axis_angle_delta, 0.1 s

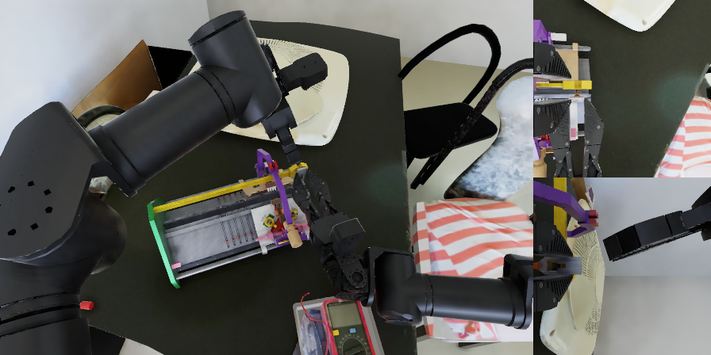R 533 -61 172, 98 20 1, 20 -98 0, 22. L 554 -34 239, 6 -31 -95, -98 -18 -1, 25. Camera 142 78 750, 57 -8 -82, -13 -99 0

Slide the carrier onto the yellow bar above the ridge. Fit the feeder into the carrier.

right position: 0.3 -0.2 0.0; rotation: 0.52 -0.57 -0.63 0.7; gripper: 0.0
left position: 0.0 0.0 0.0; gripper: 2.6
